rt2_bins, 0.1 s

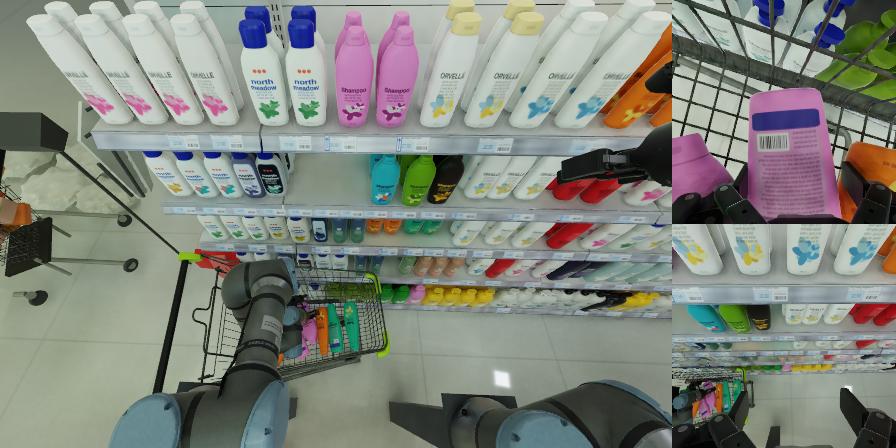R 371 -373 411, 47 -2 -88, 0 -100 2, 88. L 387 186 -685, 18 -12 -98, 35 -92 18, 87. Camera 68 2 755, 52 4 -85, 4 -100 -2

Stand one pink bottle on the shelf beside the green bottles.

0 128 128 128 128 128 128 0 129 128 128 128 129 127 118
